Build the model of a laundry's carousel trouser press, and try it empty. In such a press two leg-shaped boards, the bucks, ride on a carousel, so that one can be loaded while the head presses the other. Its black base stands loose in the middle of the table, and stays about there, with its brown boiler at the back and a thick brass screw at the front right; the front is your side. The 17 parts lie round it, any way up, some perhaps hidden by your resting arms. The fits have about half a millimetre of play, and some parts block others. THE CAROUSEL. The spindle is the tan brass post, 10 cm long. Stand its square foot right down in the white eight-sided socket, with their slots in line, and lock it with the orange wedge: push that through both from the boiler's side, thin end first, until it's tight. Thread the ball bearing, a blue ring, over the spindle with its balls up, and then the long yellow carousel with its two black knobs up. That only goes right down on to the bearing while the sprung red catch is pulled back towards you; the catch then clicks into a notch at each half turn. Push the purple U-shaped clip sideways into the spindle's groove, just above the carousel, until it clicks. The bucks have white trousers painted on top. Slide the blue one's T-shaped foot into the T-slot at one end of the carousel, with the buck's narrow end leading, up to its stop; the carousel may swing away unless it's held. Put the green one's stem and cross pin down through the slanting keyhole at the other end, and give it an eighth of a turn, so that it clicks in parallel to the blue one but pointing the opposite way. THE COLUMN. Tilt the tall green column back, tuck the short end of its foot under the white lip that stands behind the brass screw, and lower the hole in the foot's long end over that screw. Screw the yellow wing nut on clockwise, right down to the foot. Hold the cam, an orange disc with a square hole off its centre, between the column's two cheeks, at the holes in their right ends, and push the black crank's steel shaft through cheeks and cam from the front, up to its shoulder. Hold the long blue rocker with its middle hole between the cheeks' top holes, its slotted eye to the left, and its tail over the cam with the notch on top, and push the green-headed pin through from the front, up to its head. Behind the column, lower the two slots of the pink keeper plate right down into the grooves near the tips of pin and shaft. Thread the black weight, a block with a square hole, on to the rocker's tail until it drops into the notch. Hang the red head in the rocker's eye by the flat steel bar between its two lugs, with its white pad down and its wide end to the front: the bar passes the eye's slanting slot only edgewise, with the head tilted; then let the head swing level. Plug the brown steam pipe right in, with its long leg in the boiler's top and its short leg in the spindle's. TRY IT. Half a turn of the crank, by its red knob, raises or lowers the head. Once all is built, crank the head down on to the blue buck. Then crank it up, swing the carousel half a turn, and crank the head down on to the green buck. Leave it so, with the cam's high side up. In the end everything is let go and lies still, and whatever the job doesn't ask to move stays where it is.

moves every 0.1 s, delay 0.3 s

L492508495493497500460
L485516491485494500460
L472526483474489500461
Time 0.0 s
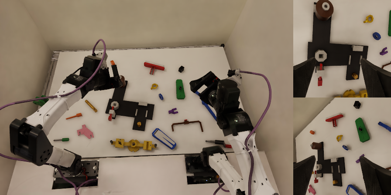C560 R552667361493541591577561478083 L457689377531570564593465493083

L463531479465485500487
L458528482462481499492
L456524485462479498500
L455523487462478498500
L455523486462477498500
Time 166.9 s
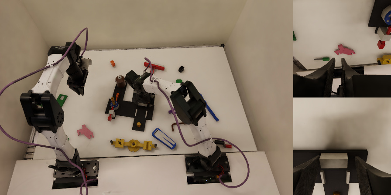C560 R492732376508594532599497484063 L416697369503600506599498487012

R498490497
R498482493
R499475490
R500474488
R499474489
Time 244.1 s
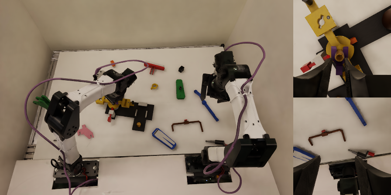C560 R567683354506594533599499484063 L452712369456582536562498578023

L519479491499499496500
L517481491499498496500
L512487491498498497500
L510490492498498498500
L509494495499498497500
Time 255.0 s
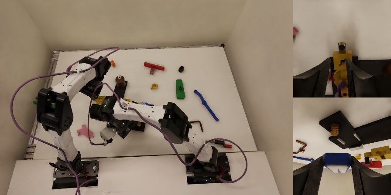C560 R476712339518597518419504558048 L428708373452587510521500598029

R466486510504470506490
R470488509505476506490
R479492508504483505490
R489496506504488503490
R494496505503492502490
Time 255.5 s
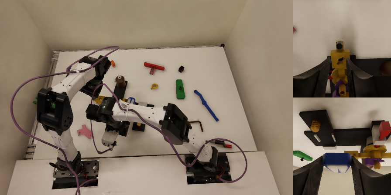C560 R467711342508597522403503524048 L428708373453587511520499598029

R496493504503494502490
R494487505504496504490
R494486505504496504490
R495486504504497504490
R495486504503497503490
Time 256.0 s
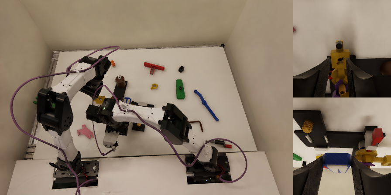C560 R465713342507597522401504516048 L428708373453587511520499598029

R496487503503498503490
R497488503502498503490
R497489502502499503490
R498493501
hold
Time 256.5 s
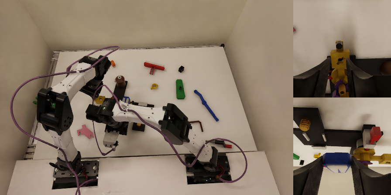C560 R465712343506597524401502514048 L428708373453587511520499598029

R499503500
R500504499
R500504499
R500504499
R500504499
R500503499
R500503499
R500503499
R500503499
R499503499
R499503500
R500503500
R499503500
R500503500
R500503500
R500503500
R500503500 L498504501
L496508501
L493513502
L492516502
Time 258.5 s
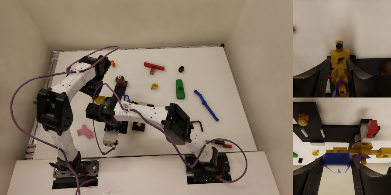C560 R464710343504597525401500513048 L428708374453588511520498598029

L492515503
L495511503
L496510503
L496509503
L496510503
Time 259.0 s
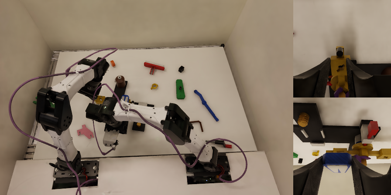C560 R464710343504597525401501513048 L425712374453588510519499598029

L495509502
L496508502
L496508501
L497506501
L498505500
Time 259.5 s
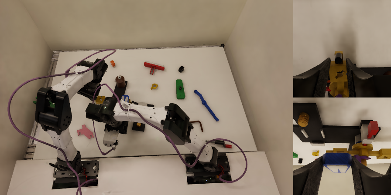C560 R464710343504597525401501513048 L424715374453588511519498598029

L499503500
L499502500
L499502500
L499502500
L499502499
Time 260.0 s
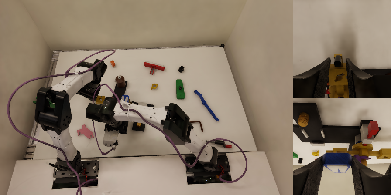C560 R464710343504597525401501513048 L423716375453588511520498598029

L499502499
hold
hold
hold
L500501500500500501471
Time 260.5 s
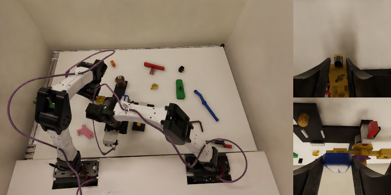C560 R464710343504597525401501513048 L423716375453588511520498598029

L500501500500500501471
L500501500500500501482
L500501500500500501489
L500501500500500501489
L500500500500500501489
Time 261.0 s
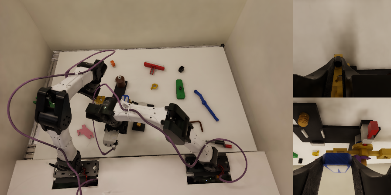C560 R464710343504597525401501513048 L423716375453588511520498598012

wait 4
R499506499
R498510499501501499490
R498512498
R500514499
R501516500
R502515501
R501514502
R500513503
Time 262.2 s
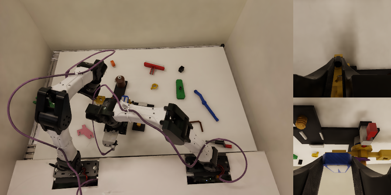C560 R464712343504597525401500514048 L423716375453588511520498598012

R501512503
R501511504
R502509504
R502508504
R502507503
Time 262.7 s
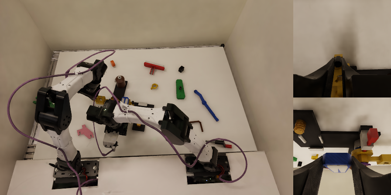C560 R463715343503597525401500514048 L423716375453588511520498598012

R503507502
R503506502
R503506502
R503505502
R502504502
